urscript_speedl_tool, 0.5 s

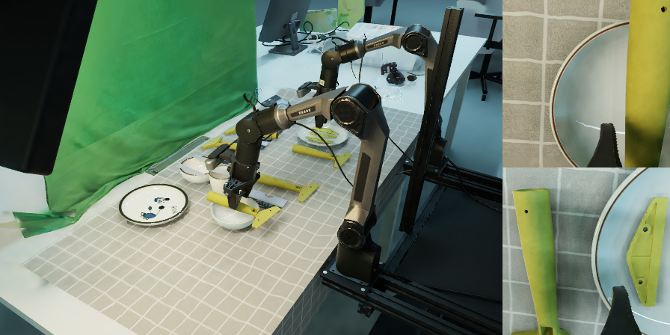R 238 661 1401, -8 100 -5, 44 8 89, 44. L -33 667 955, -16 98 10, 49 -1 87, 52. Camera 746, 0 52 86, 100 0 0

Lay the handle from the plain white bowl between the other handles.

speedl(in_tool([0.000, 0.000, 0.000, 0.00, 0.00, 0.00]), a=5) # right
rq_move(142) # right
speedl(in_tool([-0.005, 0.000, 0.024, 0.00, 0.00, 0.00]), a=5) # left
rq_move(120) # left
